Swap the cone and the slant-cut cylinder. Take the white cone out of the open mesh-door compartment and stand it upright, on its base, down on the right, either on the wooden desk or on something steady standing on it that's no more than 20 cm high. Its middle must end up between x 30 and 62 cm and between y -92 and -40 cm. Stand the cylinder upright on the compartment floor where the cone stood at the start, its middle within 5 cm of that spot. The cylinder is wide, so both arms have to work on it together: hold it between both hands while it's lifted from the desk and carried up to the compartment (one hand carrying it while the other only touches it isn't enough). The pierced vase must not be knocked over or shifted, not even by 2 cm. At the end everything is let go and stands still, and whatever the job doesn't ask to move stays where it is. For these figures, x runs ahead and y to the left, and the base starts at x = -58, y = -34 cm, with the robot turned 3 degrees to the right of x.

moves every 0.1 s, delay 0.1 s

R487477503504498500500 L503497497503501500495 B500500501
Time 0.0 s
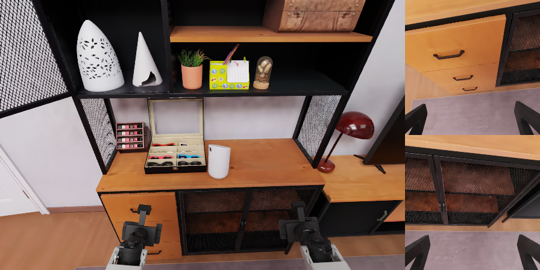C536 R593687363509560580599485500089e584658211 L447691359493562578599514498090e455658208 E500536

R472454506508495501500 L506493496506502499494
R464440508511494501500 L507492493507503499490
R464440508511494501500 L507495491507503498494
R465442507510494502500 L507494492507503498490
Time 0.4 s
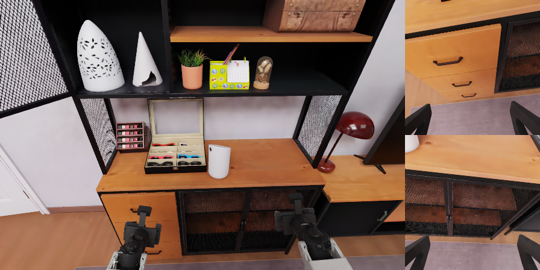C536 R584671365504552586599485504089e583658211 L449688358495556582599514497079e455658205 E500536

R464442507510494502500 L508493493507504498494
R463442507510494502495 L507492493507504498490
R462442506510495502495 L506492493507503498494
R461442505509495502500 L506493493507503498490
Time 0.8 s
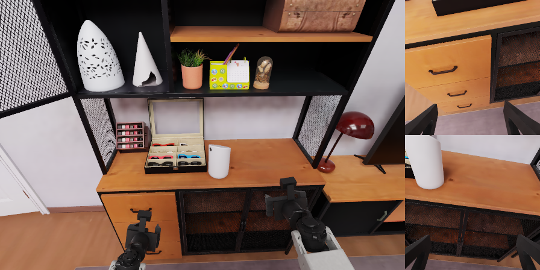C536 R570649367496540592599487510086e581658214 L452685356500548588599512493065e455658199 E500536

R460443504509495503500 L507493493507503498494
R460443504509495503500 L507493493507503498490
R460444503509495503500 L507493493507504497494
R459444502508495503500 L507493492507504497491
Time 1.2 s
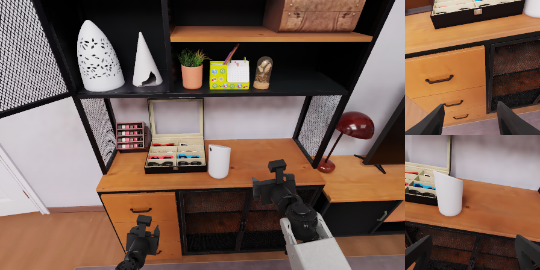C536 R555627369489529595598489515084e575658220 L455682353505539592599510490052e454657195 E500536

R458444501508496503500 L506493492507503498494
R456445500507496503494 L507493493507503498490
R455447499507496504494 L507493493507504497494
R455447498507496504500 L507492493506504497491
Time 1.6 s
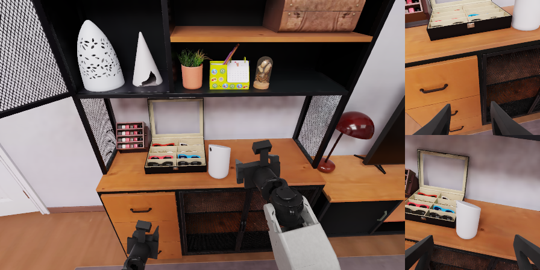C536 R538607369482520596598491520080e568657229 L457679351510529595599508487039e454657190 E500536

R454449497506497503500e480492527 L506492493506503497494
R451450495505497503500e480491528 L506492493507503497491
R450450494505496503500 L507493493507504497494
R452452494504497504500 L506494493506504497491
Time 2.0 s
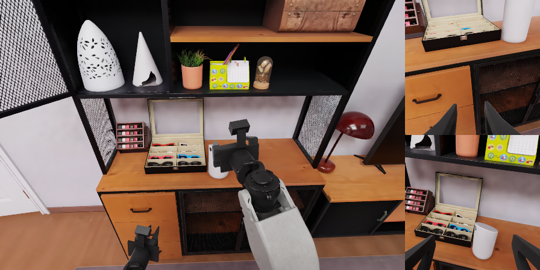C536 R517587368477512597597494523078e557653240 L461675348517519597598506482024e453656187 E500536

R449452493504497504500 L505493493506504496494
R447453491504497503495e472484527 L506493493506503496491
R448455492503498503495e476482528 L506494493506503497495
R469471495503498502500e491489522 L503497496503502498494e499499497
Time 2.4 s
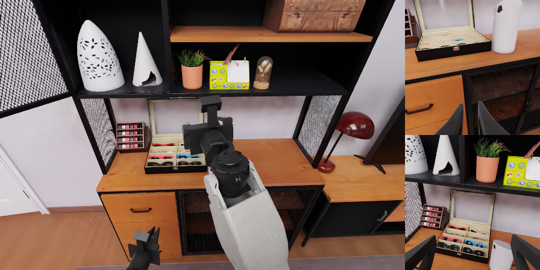C536 R499571365475507596597497526075e546649247 L463673346522511597597503478014e453655185 E500536

R492487500e503495513 Le499500499
R480482497502498501500 L503496498503502498500
R481485497e498492515 L503497498503502498500e499499498
R484487495e503494514 Le499499499
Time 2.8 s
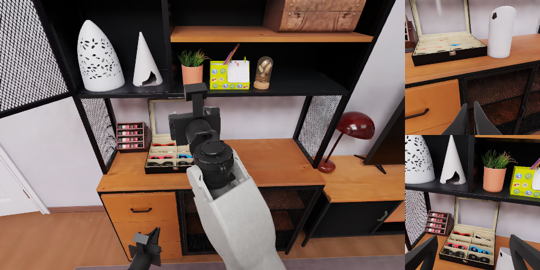C536 R490564364473505596596498527073e544645255 L465671345525506597597502475007e453655184 E500536

R476476494502499501500 L502497497503501498500
R485482499e496490517 L502497497503501498493e498499497
R484489496e504493514 L501500498501501499493e498499498
R475477494502497502500 L502498496502502499500
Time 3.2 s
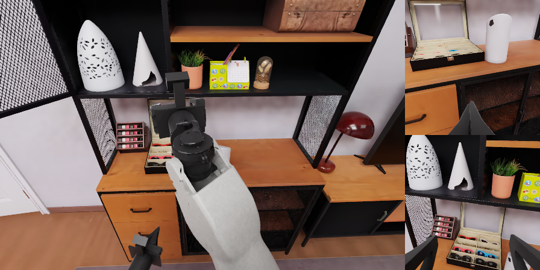C536 R483559363472504596596499528073e541642260 L465670344526504597597501474000e453655183 E500536

R486482499e497490515 L502497497502502499500e499499498
R486489496e504493514 Le499499499
R475478494503498501500 L502497497503501498500
R486482499 L502497497503501498500
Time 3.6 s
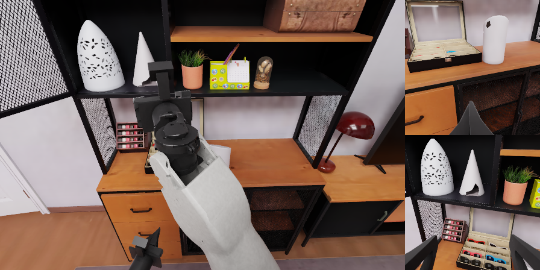C536 R477553362471503596596499529073e541638265 L466669343528502596596501472000e453655183 E500536

R486488496
R494494496e501498503
hold
hold
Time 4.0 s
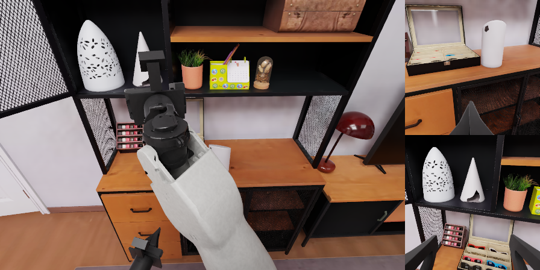C536 R474549361471501596596500529073e539636267 L467668343528499596596501472000e453655182 E500536

hold
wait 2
B504503499
B508506498
B512509498
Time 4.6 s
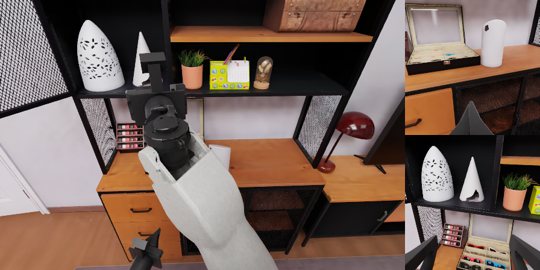C536 R474549361471500596596500529073e539636268 L467669343528500596596500472000e453655183 E500536

B515511498
B516511498
B516511497
B516511497
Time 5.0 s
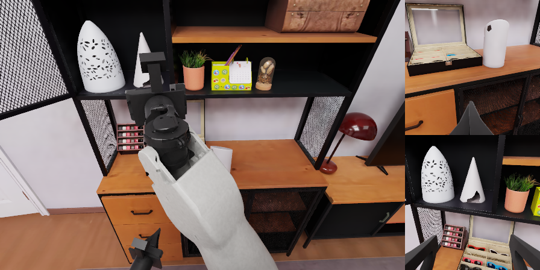C535 R470548364472500596596500528073e534634270 L463667346529500596596500471000e448653185 E500536

B516511497
B516511497
B516512497
B516512497
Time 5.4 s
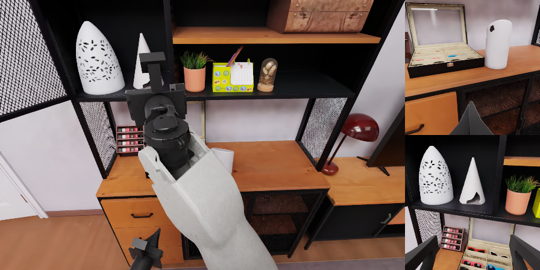C535 R469548365471500596596500529073e534635271 L462668346529500596596500471000e448654186 E500536

B516512497
B516511497
B516511497
B516511497
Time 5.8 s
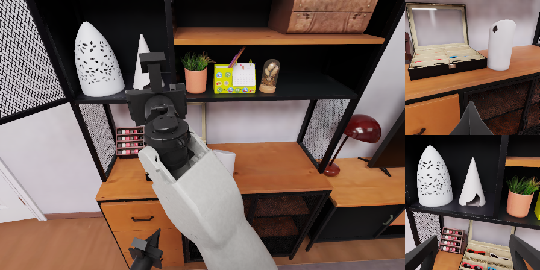C535 R472548363470500595595500530073e538634270 L465667344527500596596500473000e452653184 E500536

B516511497
B516512497
B516512497
B516512497
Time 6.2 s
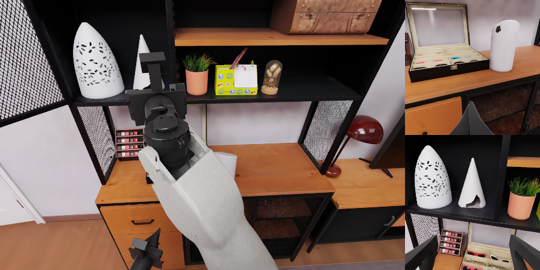C535 R470545363472500596596500528073e535632269 L463665345529500596596500471000e447651184 E500536

B516512497
B516511497
B516511497
B516511497
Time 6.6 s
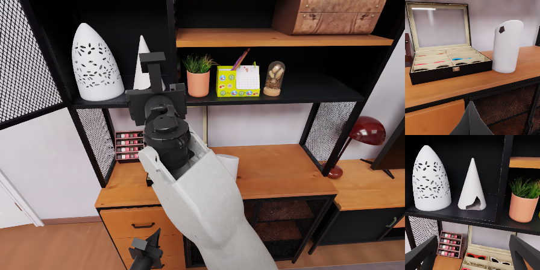C536 R470549365473500596596500527073e534636270 L463668346530500595595500470000e446654186 E500536

B516511497
B516512497
B516512496
B516512497
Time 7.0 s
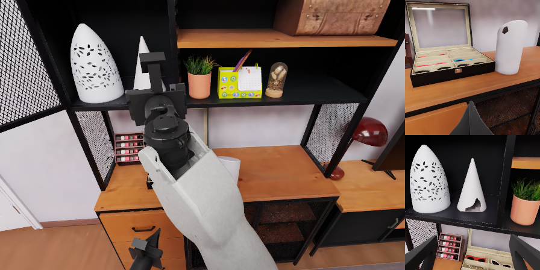C535 R470547365472500596596500528073e534634270 L462666346530500595595500470000e446652186 E500536

B516512497
B516511497
B516511497
B516511497
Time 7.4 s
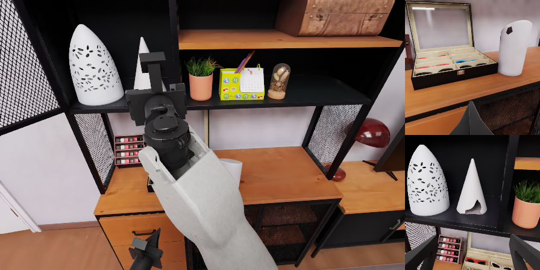C535 R472548365472500596596500528073e537635270 L465667346529500596596500471000e449653186 E500536

B516511497
B516512497
B516512497
B516512497
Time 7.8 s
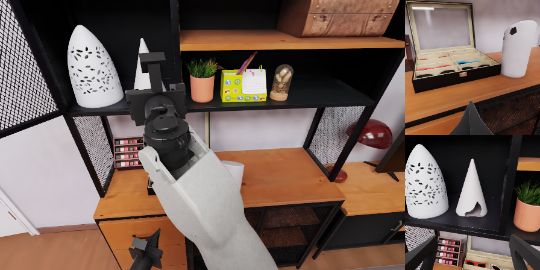C535 R470549361471500596596500529073e535636267 L462668343529500596596500471000e448654182 E500536

B516511497
B516511497
B516511496
B516511497
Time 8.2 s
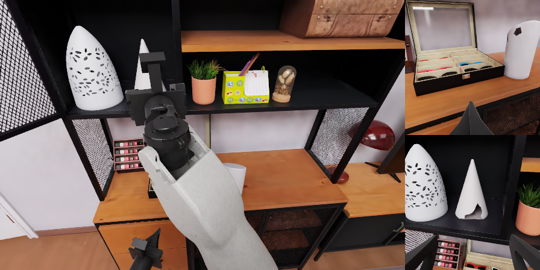C535 R468547366472500596596500528073e533634272 L461667348529500596596500471000e446653188 E500536

B516512497
B516512497
B516512497
B516512497
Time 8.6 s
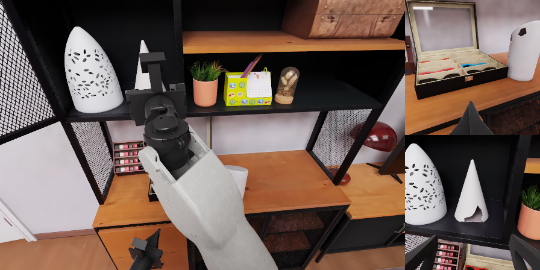C536 R471547364472500596596500528073e536634270 L464667346529500596596500471000e449653186 E500536

B515511497
B515511497
B515511497
B516511497
